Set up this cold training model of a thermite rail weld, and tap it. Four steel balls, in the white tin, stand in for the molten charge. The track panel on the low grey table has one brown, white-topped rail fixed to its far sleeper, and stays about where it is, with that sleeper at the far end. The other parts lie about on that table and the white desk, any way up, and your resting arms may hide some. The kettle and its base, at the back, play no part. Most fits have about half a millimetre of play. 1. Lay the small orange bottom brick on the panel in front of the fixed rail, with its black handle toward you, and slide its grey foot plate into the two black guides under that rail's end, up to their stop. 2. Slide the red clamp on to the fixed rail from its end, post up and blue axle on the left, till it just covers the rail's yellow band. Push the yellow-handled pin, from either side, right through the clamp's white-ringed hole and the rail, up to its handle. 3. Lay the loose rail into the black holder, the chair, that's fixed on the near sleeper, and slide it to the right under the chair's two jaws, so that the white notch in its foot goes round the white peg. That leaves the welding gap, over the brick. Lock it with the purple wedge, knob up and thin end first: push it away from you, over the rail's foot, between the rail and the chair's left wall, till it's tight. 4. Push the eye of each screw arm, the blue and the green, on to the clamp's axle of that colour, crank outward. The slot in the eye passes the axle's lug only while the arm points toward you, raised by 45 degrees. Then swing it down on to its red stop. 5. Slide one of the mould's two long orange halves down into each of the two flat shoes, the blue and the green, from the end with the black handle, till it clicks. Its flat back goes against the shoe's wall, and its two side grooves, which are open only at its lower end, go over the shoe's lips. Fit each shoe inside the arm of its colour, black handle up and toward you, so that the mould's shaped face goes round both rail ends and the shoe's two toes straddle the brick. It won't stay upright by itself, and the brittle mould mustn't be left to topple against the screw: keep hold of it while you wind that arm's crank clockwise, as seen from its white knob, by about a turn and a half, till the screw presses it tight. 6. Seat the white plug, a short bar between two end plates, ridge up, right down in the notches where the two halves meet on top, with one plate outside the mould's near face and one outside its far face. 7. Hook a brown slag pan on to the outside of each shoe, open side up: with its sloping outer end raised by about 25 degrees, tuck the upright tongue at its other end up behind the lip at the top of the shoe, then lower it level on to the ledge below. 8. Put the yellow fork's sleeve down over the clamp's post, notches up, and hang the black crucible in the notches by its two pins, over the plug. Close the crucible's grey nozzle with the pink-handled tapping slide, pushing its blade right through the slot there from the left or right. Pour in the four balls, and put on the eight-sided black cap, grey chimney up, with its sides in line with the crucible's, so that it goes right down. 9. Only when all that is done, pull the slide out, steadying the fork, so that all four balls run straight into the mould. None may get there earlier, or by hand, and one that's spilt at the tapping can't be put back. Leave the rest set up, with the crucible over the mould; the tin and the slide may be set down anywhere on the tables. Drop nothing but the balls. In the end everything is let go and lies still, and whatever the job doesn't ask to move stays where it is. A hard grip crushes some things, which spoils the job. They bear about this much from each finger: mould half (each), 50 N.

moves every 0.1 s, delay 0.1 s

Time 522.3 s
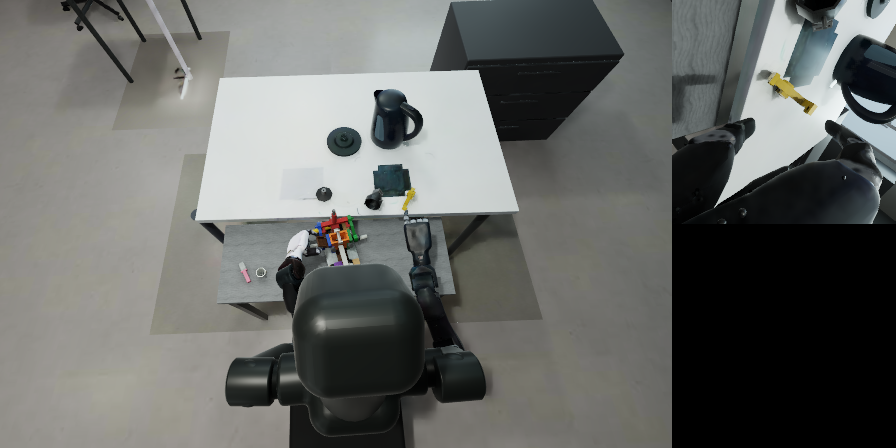C567 R555746357510558581462427557057e581761252 L477765346562578513477502597038e472763258

L502495500
Re500500500 L502496500e497500502
L502496500500500498490
L501495500500500497490
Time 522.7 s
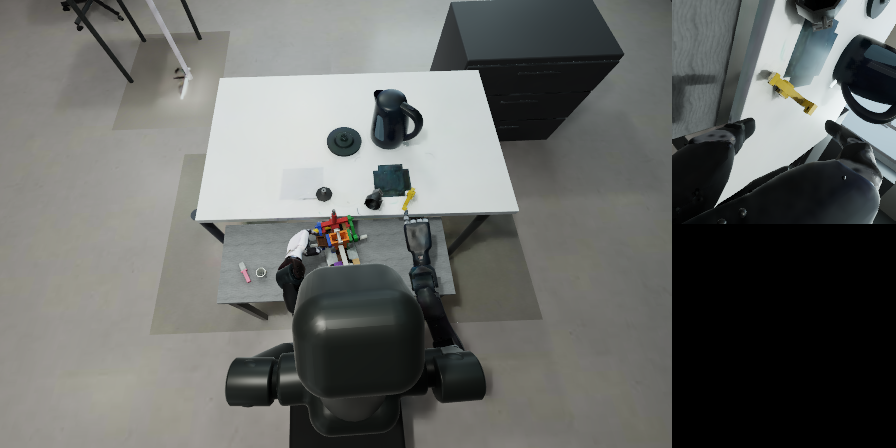C567 R555746357510558581462427557057e581761252 L478764346562577513476502597038e473762259

L501496500
L501497500
hold
hold
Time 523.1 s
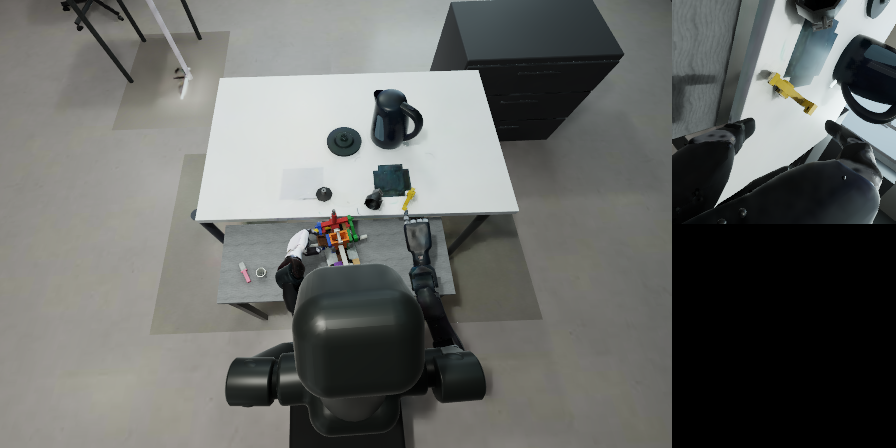C567 R555746357510558581462427557058e581761252 L478763346563576513476503597039e473762259

hold
L499502499501500497490
L498506499502500494490
L498506499502500492490
L497506499502499492490
L497506499502500491490
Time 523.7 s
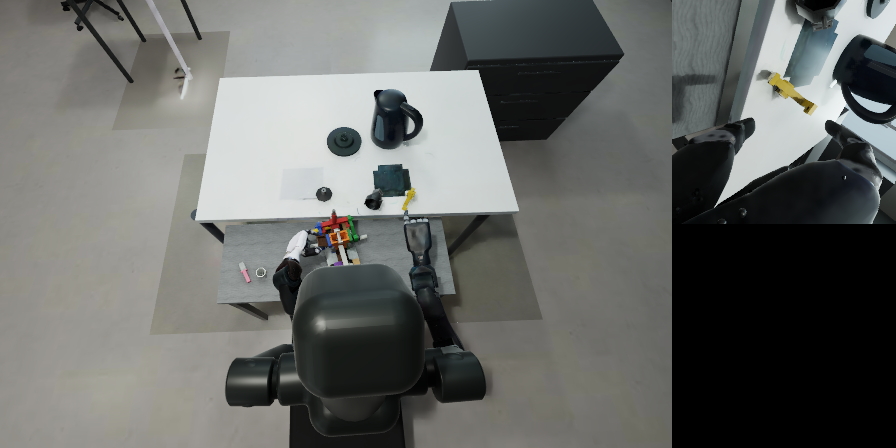C567 R555746357510558581462427557058e581761252 L478764346571569515476503597039e472763257

Re500500500 L498505499501500495490e497502494
L498505499501500496490
L499505499501500494490
L498506499502499492490
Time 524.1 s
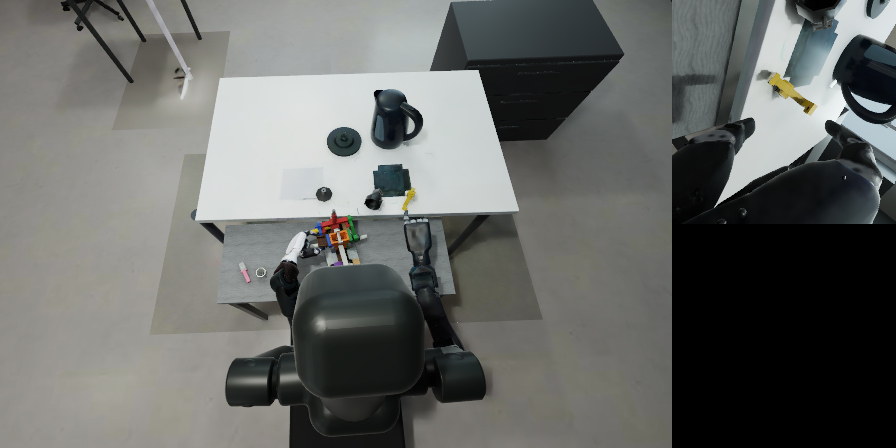C567 R555746357510558581462427557058e581761252 L478765346577562517477502597039e471764255

L498506499502499491490
Re500500500 L498505499501500495490e498502495
L498505499501500495490
L499505500502500493490
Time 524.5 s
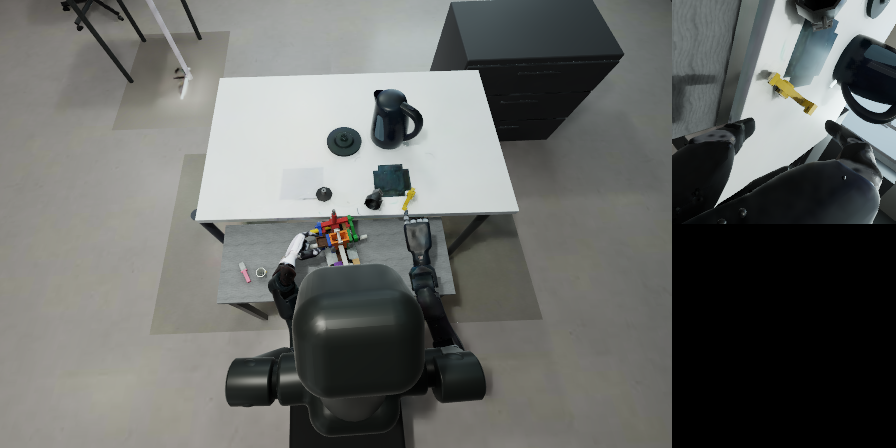C567 R555746357510558581462427557058e581761252 L477766346583553519477502597039e471764253

L498506500502499492490
L499507499501499492490
L499508499501500491490
L498506499501500495490
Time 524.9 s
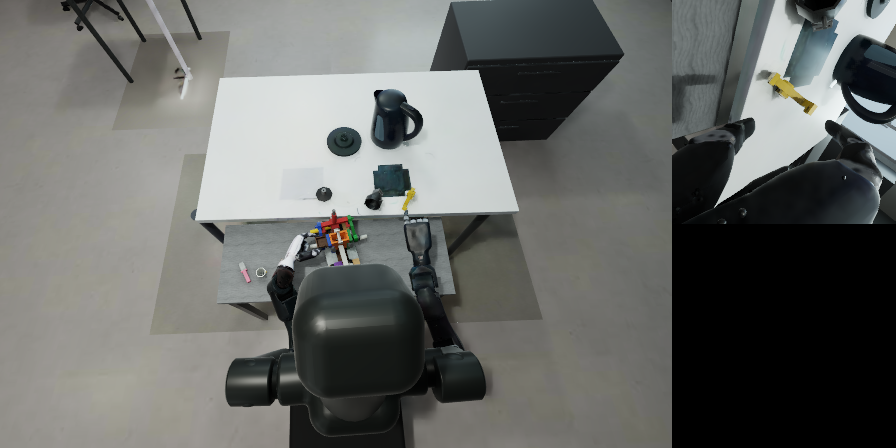C567 R555746357510558581462427557058e581761252 L477767346588542521477501597039e471765251

L499505499
L500503500
L500503500
L500503500
L500503500
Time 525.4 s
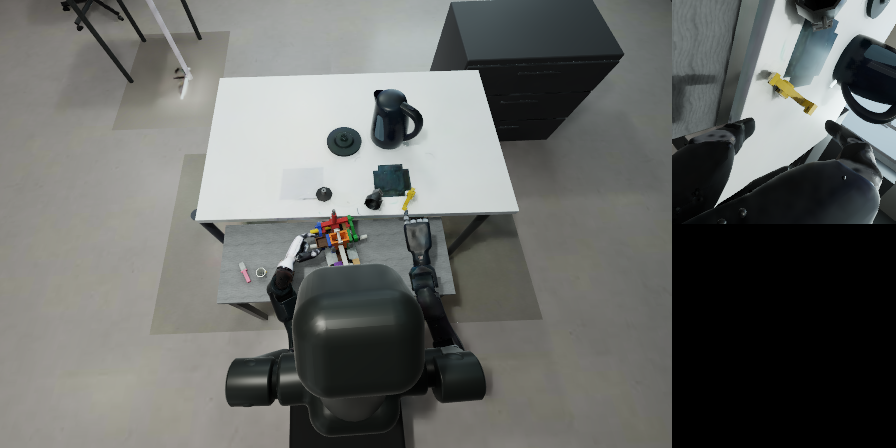C567 R555746357510558581462427557058e581761252 L477768345590539521477501597039e471765251

L500502500
hold
L500501500500500500530
L500500500500500500530
L500500500500500500521
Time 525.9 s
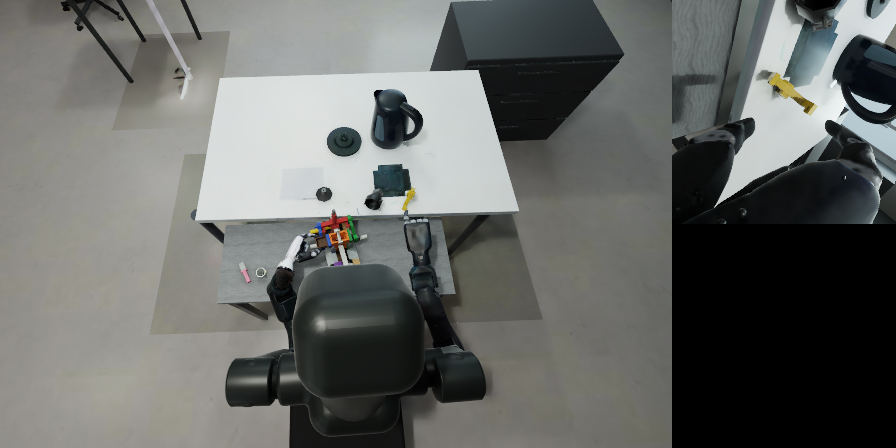C567 R555746357510558581462427557058e581761252 L477768345590539521477501597046e471765251

L500498500500500500505
L497497500
L494496499e490503499
L490495499e488503499
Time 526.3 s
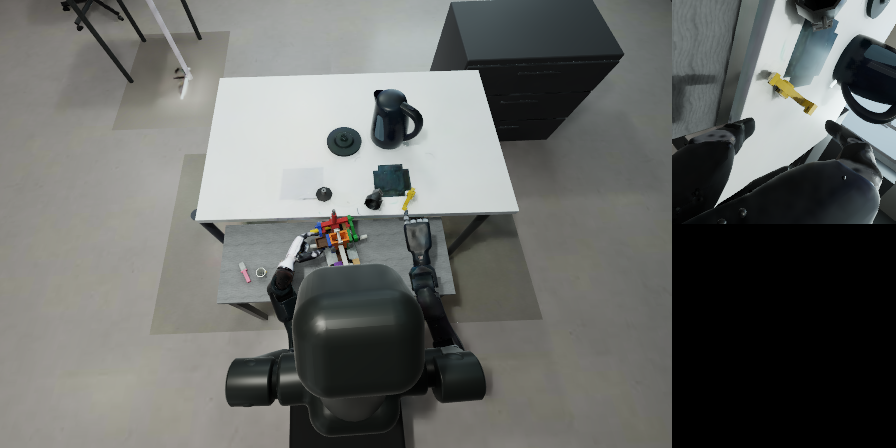C567 R555746357510558581462427557058e581761252 L477768345590539521477501597056e470765251

L488495498
L490497498
L492496498
L491497498
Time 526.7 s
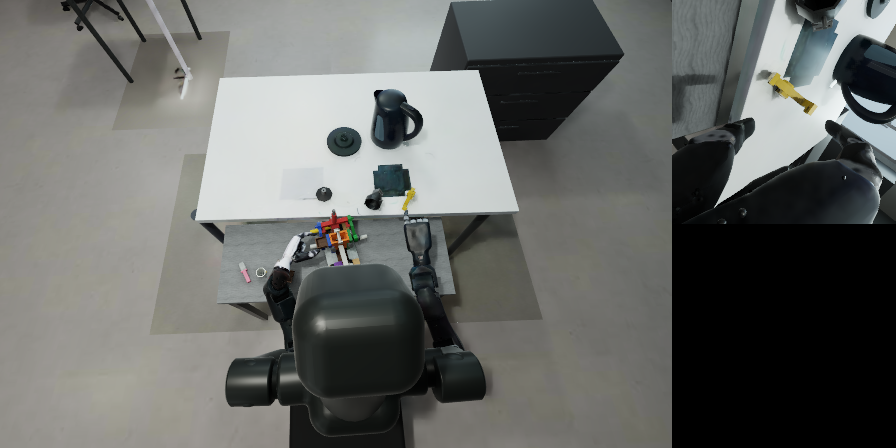C567 R555746357510558581462427557058e581761252 L474767345589540520478501597056e467766251

L490496499
L490496499
L490495499
L493496499
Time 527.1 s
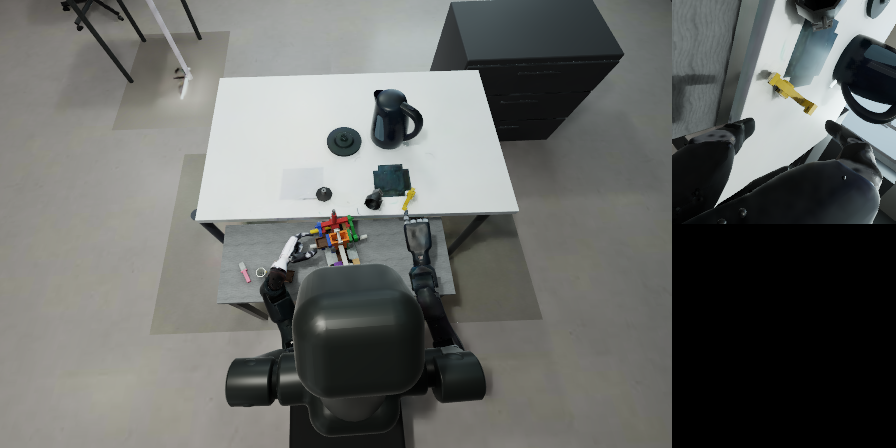C567 R555746357510558581462427557058e581761252 L471766344589540520478501597056e465766251

L495498500
L498498500
L498498500
L498499500
L498499500
L498499500
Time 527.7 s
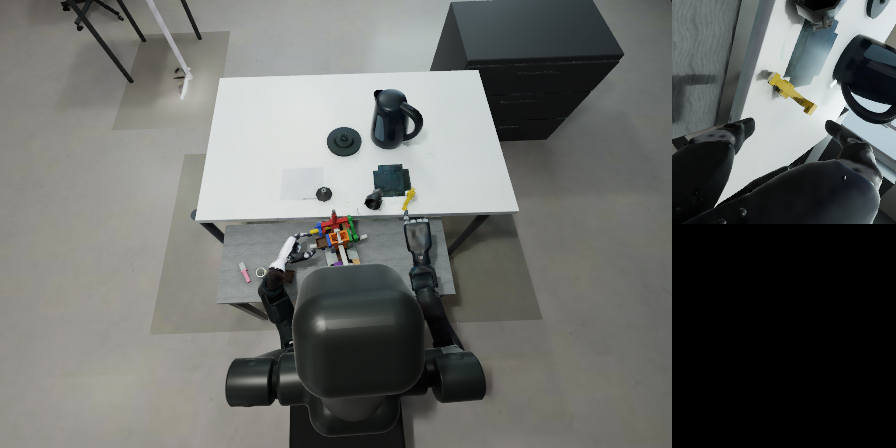C567 R555746357510558581462427557058e581761252 L470766344589540520477501597057e464766251

hold
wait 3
L496503497504505505500
L492505493507510509500
L488510490507512512500
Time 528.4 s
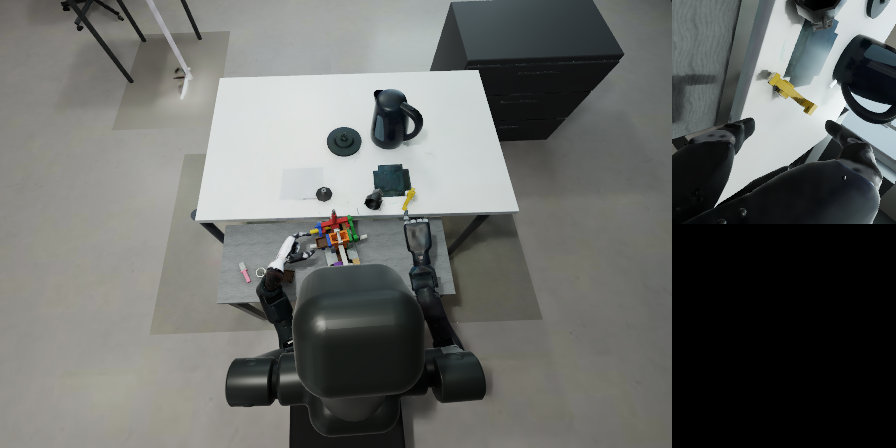C567 R555746357510558581462427557058e581761252 L469765343589542519481496598057e462766250

L488513489506512512500
L489512489506512512500
L489511490507513512500
L491510491507513512500
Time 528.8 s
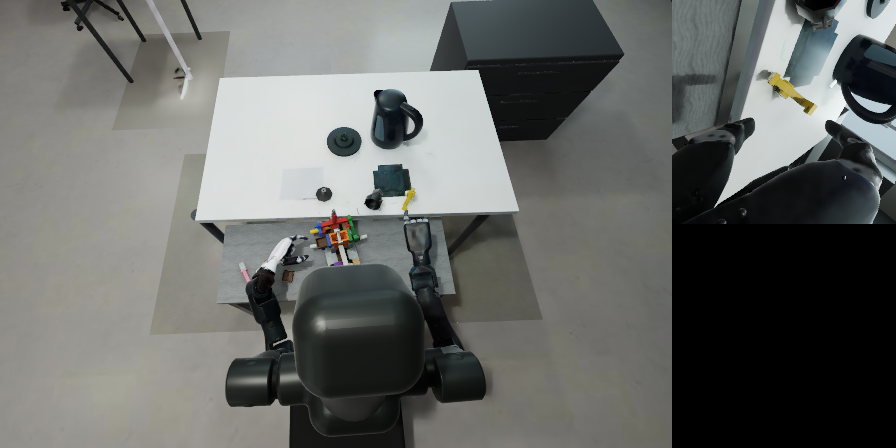C567 R555746357510558581462427557058e581761252 L465767340583554510498485599057e450767249

L491510491507513513500
L494507493507513512505e463496499
L495506494507513512505e460494500
L495506495508513512500
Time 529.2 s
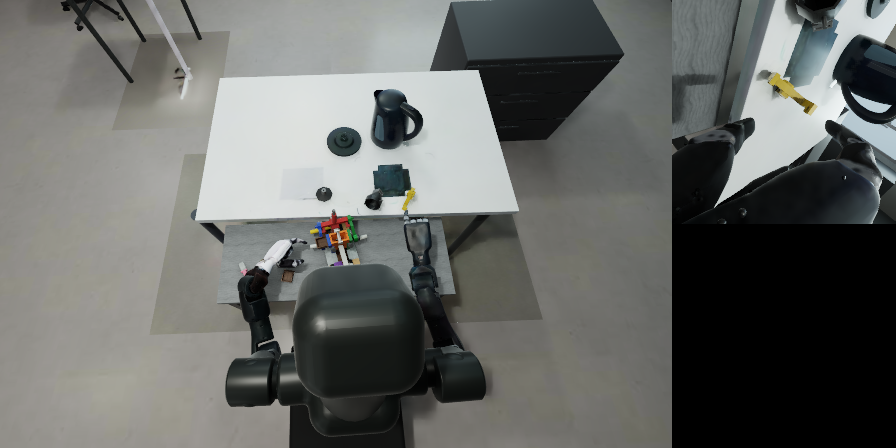C567 R555746357510558581462427557058e581761252 L462769337575567502518477596058e438766249

L496505495508513512500
L498504497509512511500
L499503498509513511500e462487506
L499504497509513511500e458485507
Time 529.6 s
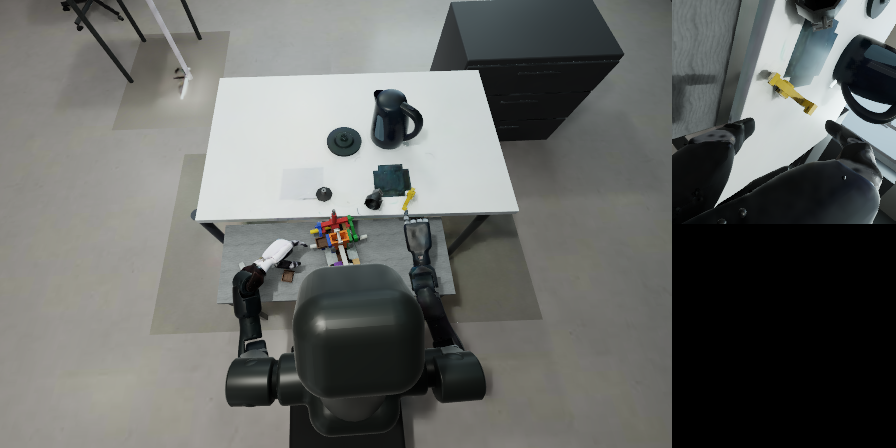C567 R555746357510558581462427557058e581761252 L461770335564577498538471588059e427764250

L497506495508514512500
L497505495508513511500
L497505495509514511500
L494505494510514512500e441457517
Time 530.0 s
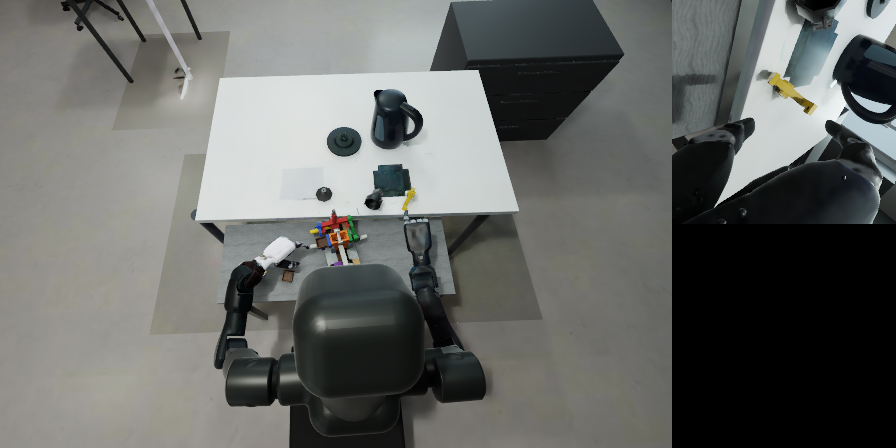C567 R555746357510558581462427557058e581761252 L461771334552585499556467576059e411756253

L492506492509515512500
L490505492509514512500
L489504494509514511500
L490501493509514510500e468450526
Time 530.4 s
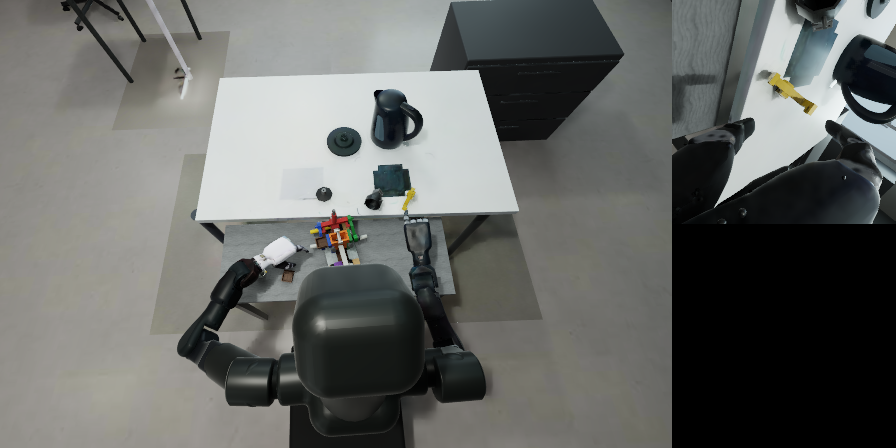C567 R555746357510558581462427557058e581761252 L460771332541591503572466560059e392740259

L488501494510514511500
L487501496510514511500
L490499495510514510500e487461522
L490501495510514511500
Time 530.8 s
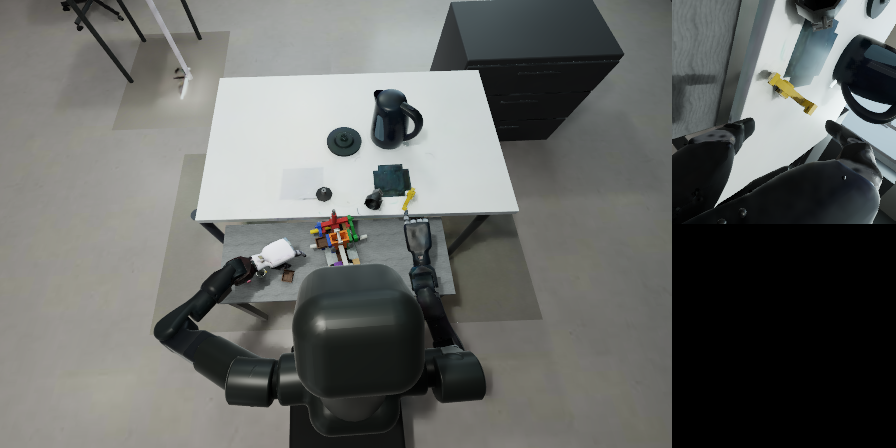C567 R555746357510558581462427557058e581761252 L456771329529595509586470542059e383725266

L490502497510513511500
L494503496509512510500e497479514
L494505495509512510500
L494506496510512511500
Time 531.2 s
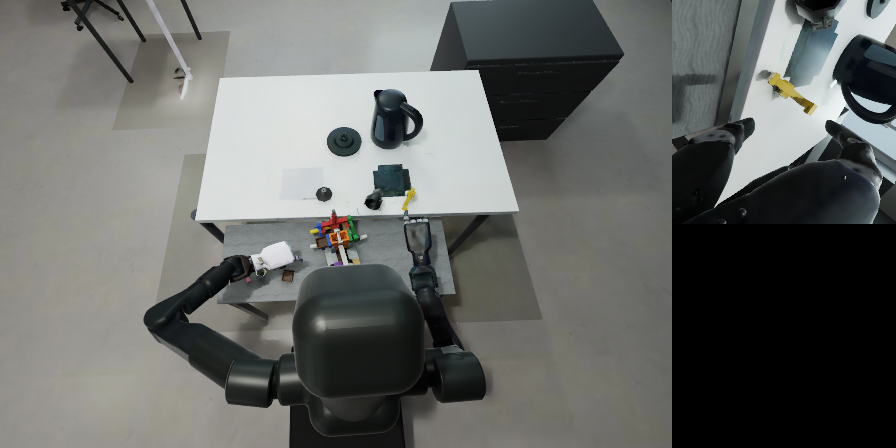C567 R555746357510558581462427557058e581761252 L453773328516597518595480523059e381716272

L494508496509511510500
L495509495509511510500e499485510
L495510494509510510500e499483511
L496505496506507507500
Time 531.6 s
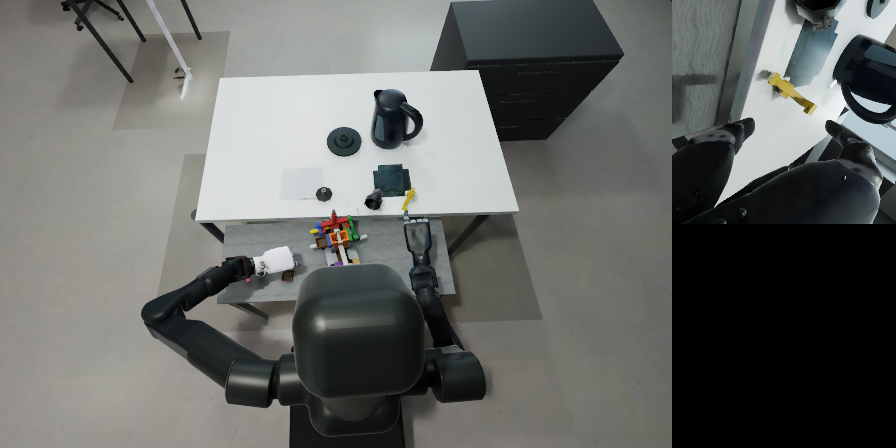C567 R555746357510558581462427557058e581761252 L450777327505595529599493507059e380712274

L497504497505506506500
L497505497507506506500
L497507496507506506500e501488509
L497508495507507507500e502486511
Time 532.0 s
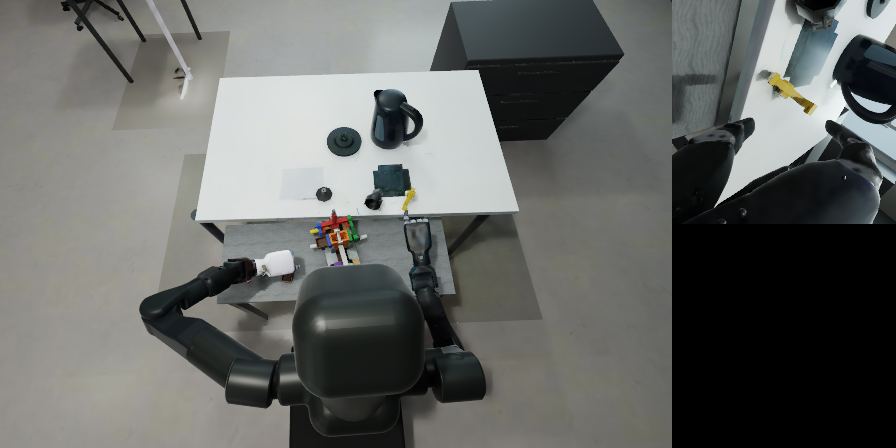C567 R555746357510558581462427557058e581761252 L449778326499592538600502499059e380709276

L496508495508509509500
L498505497507507506500
L499503497503504503500
L499502497e501496503
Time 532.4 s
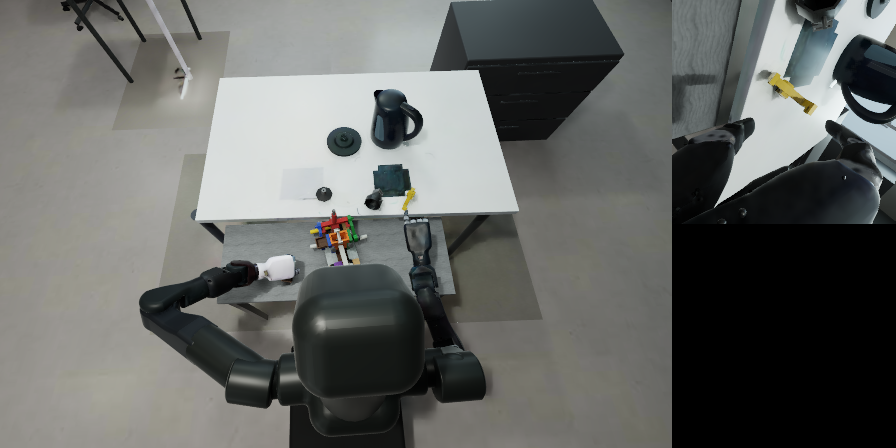C567 R555746357510558581462427557058e581761252 L448781325495588547599511491059e380706278

L499502498
hold
hold
hold
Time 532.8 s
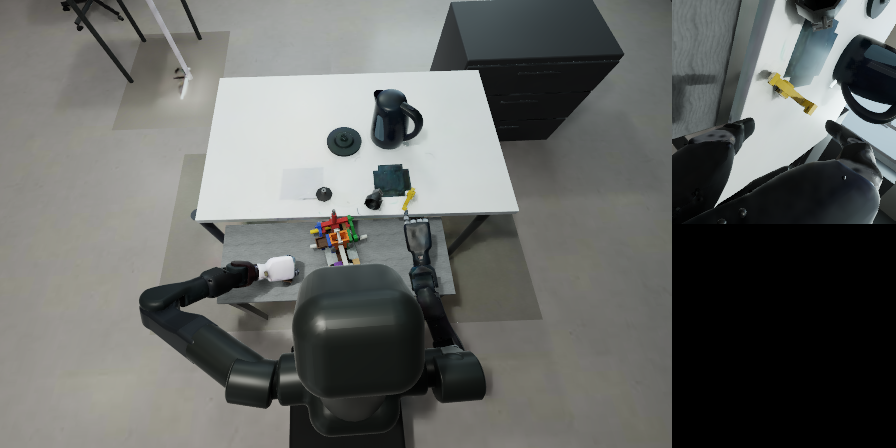C567 R555746357510558581462427557058e581761252 L448781324494588548599512490059e380705279

hold
L500505493
L499510487
L501515486
L501518485
L501517494
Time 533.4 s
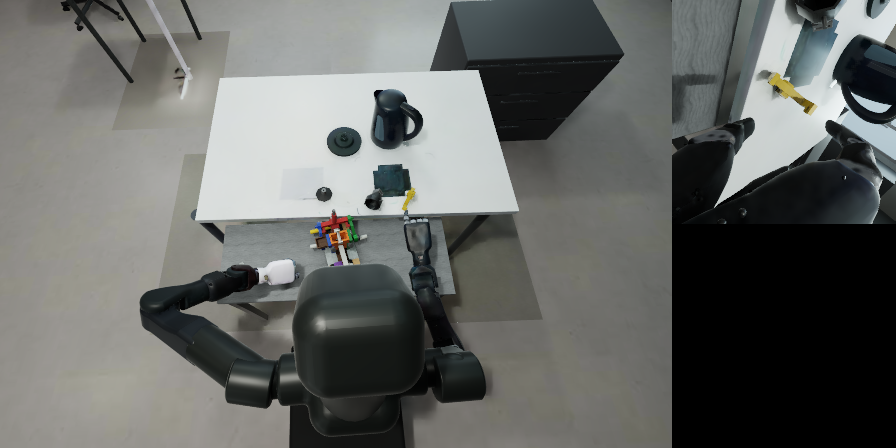C567 R555746357510558581462427557058e581761252 L447784322494587548599512490059e380707278

L501517500e507507507
L501514504e508505509
L502512504
L503505504
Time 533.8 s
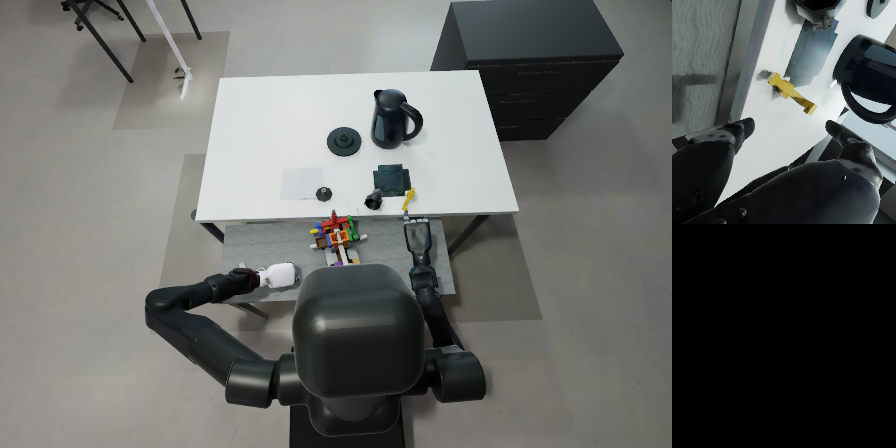C567 R555746357510558581462427557058e581761252 L447790321493588547599513490059e381709279

L503502501
L502501500500500499460
L502502500500500500460
L502503500500500500460
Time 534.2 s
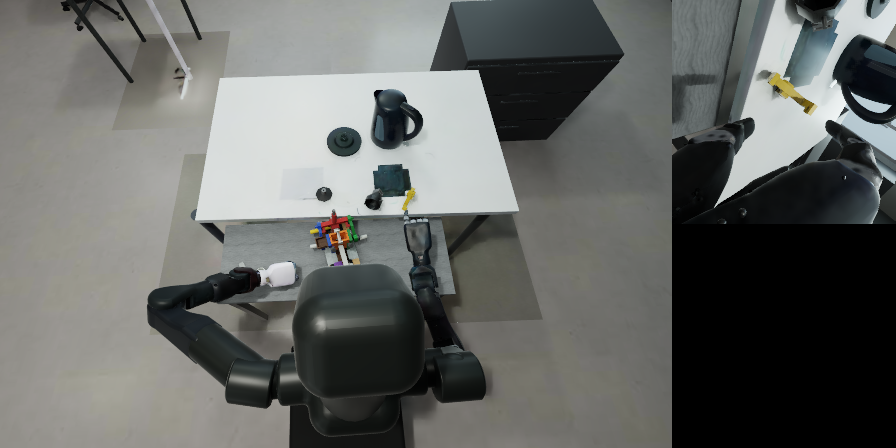C567 R555746357510558581462427557058e581761252 L447791322493588548599513490041e382710280

L502504499499500500467
L502503499499501499467
L502503499500501500467
L501503500
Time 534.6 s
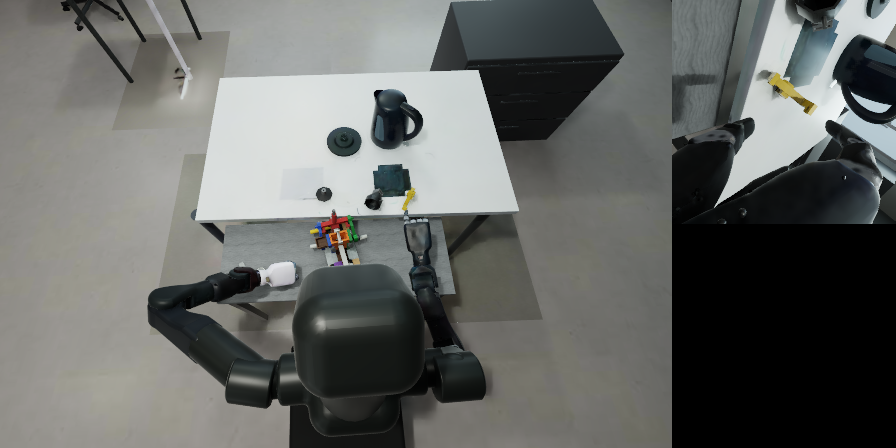C567 R555746357510558581462427557058e581761252 L447790322494588548599512490039e382710280

L502503499
L501498500
L500493501
L500487501
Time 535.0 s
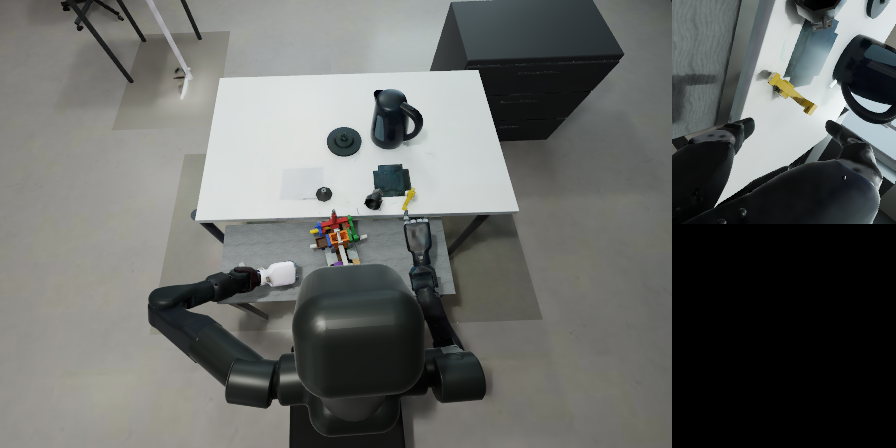C567 R555746357510558581462427557058e581761252 L447790322494588548599512490039e382709280

L500483501
L499479501
L498477501
L499483501e496484502
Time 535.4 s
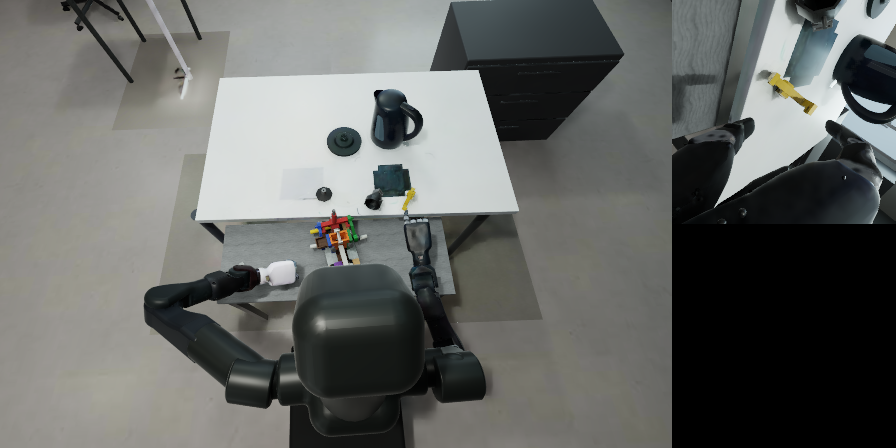C567 R555746357510558581462427557058e581761252 L448786322494588547599513489039e381706280

L499491502e499490503
L499496501
L499497501
L499497501
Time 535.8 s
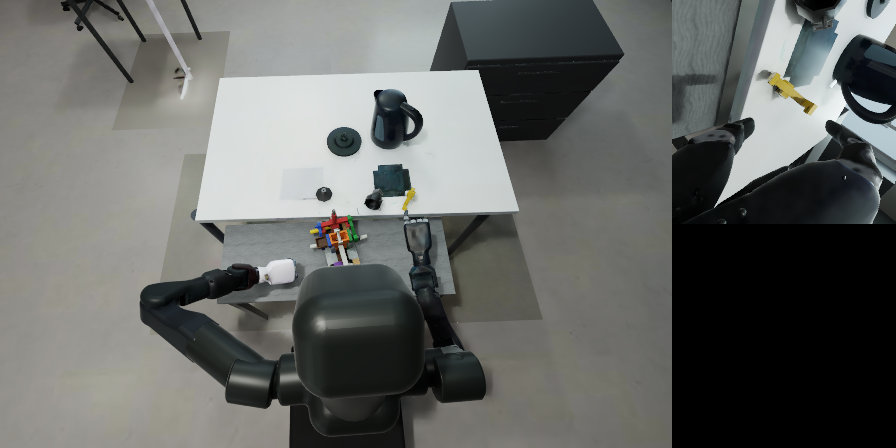C567 R555746357510558581462427557058e581761252 L448783322494588547599513489039e381703281

L499498501
hold
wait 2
R490498500498499500500 L506495502499496493490
R481495500495499499500 L511492503497492486490
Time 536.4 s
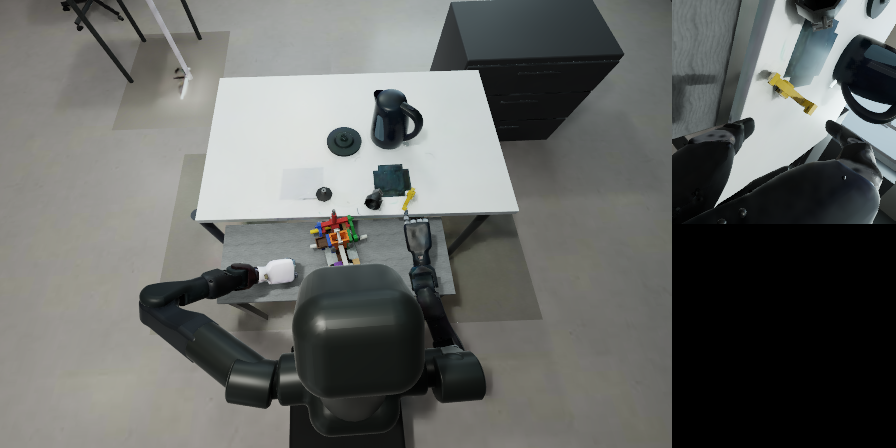C567 R556746357511559580463428558058e580761252 L448782323495588547599511490039e381703280

R470488499494499497500 L511492504497492485490
R461481499495498496500e471504520 L508494504498492486490
R465481500497498498500e472503518 L506495504499494489490
R465481497501497498500 L506496503498495490490
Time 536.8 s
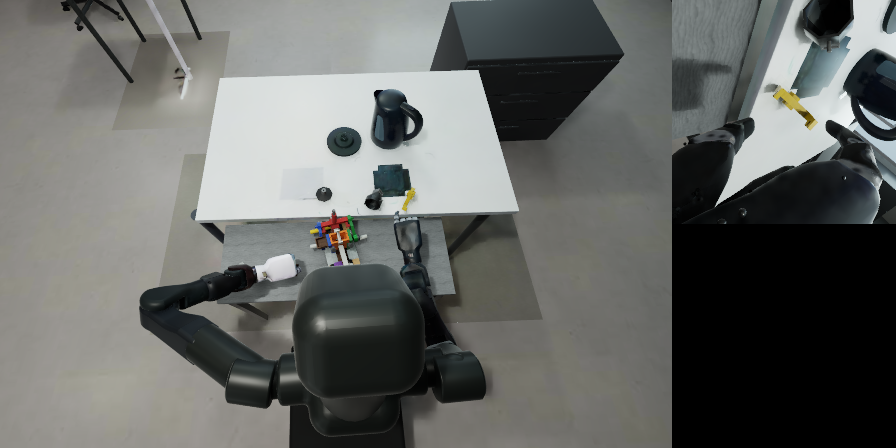C567 R547745356515566574459437565058e575762256 L452778324508589545600491500039e380706278

R464482494503497495500 L507495504498494489490
R463483492503497494500 L507493505499494489490
R462484490505494497500 L507494504499494489490
R462484489508492498500 L509493505499495488490
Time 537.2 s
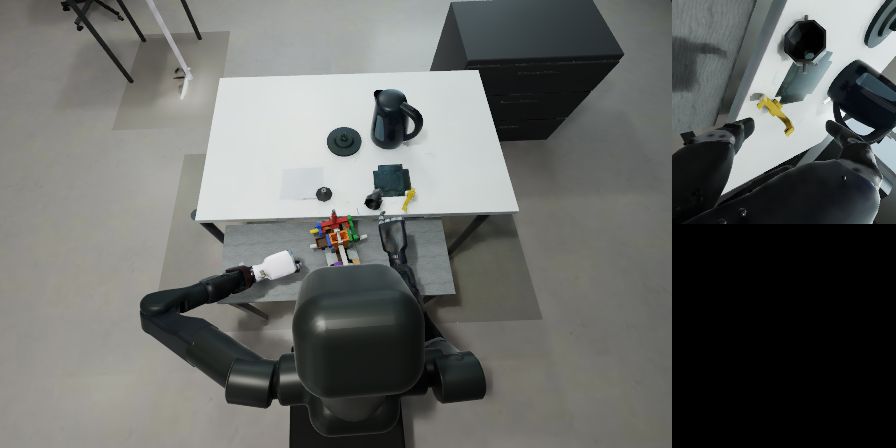C567 R535739353517563576452438562058e567763259 L454774327517588545597477508039e380708276

R465487488508493498500 L510494505499495489490
R464491487506492501500 L510494504498495489490
R463491488506490503500 L511493504498494488490
R466491489505490504500 L510493504498495488490
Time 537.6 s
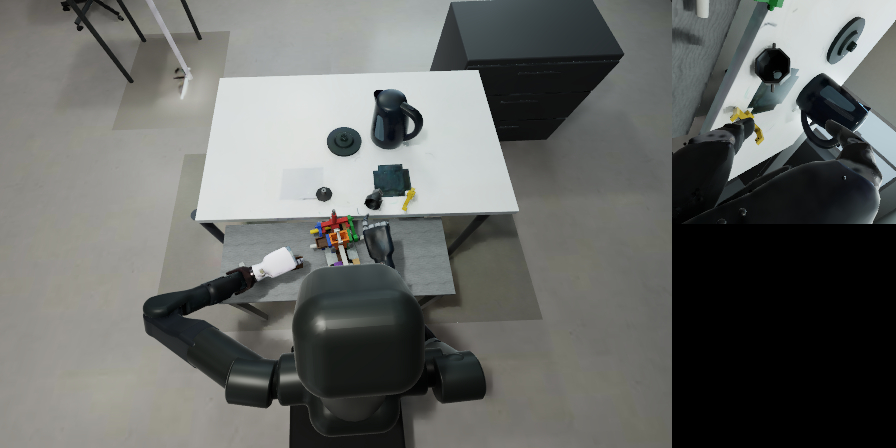C567 R521734348509554583445433550059e562764258 L457771329527585546591463516039e380712275

R466492491504490504500 L511493503498495488490
R463493492504489504500 L511493504498495488490e504519491
R463495494504489504500 L511493503499495488490e504520491
R463497494504489504500e487501499 L512492503498494486490
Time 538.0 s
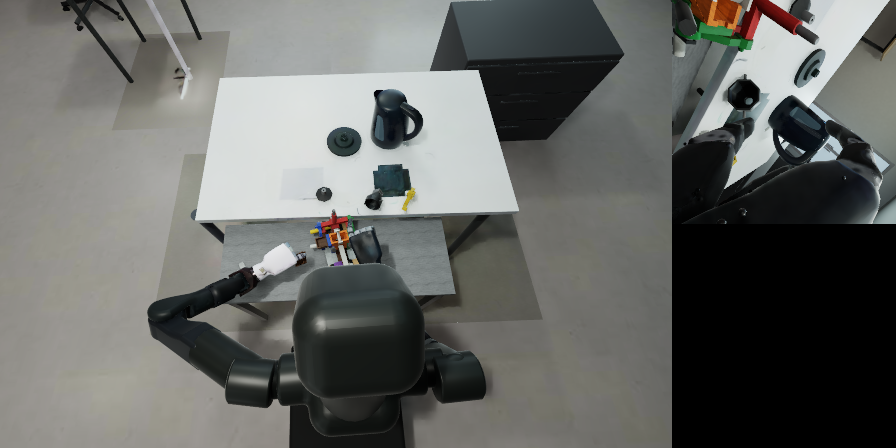C567 R508731344495549587442427537059e559764257 L460766331536580548583449523039e381716273

R463498494504489504500e487500499 L513492502497494486490
R470499494503491504500 L510493503498495489490
R474501495502492503500 L511492503498495487490
R475501494503492502500 L513489504497493484490
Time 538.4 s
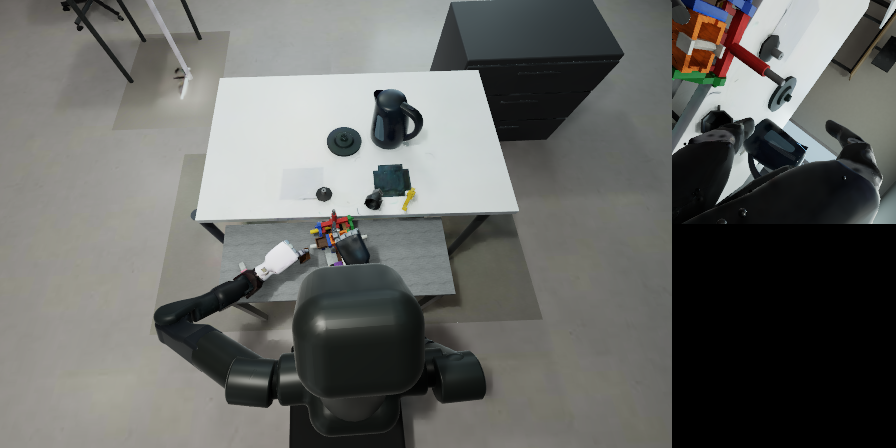C567 R497731341482544588442423527059e556764256 L463764333544575549573438530039e383721271

R483501496502495501500 L515487504497492482490e512529487
R493500499 L515488504497492482490e514531485
R498498500 L515487503497492481490
R499498500 L515488503497492481490
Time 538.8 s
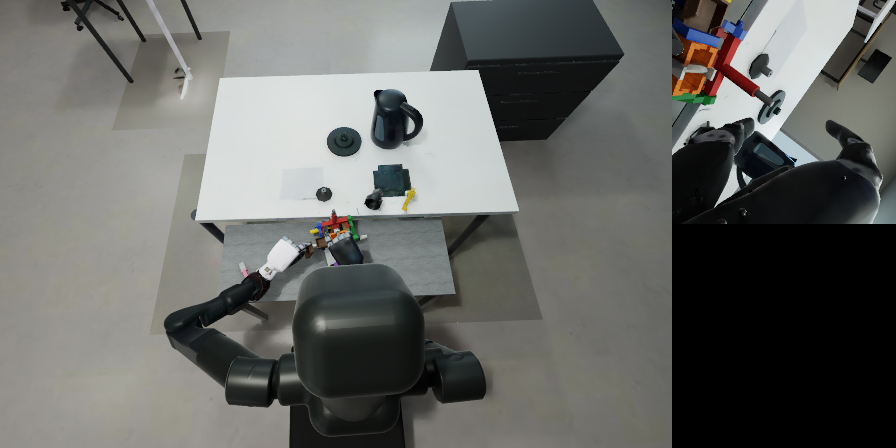C567 R490732339475542587441422521059e554764256 L468758336556564553551423539039e387731268

L514487504497492482490
R499498500 L514487505497492482490
L515487505498492482490e527535482
L515487506498491481490e532538480
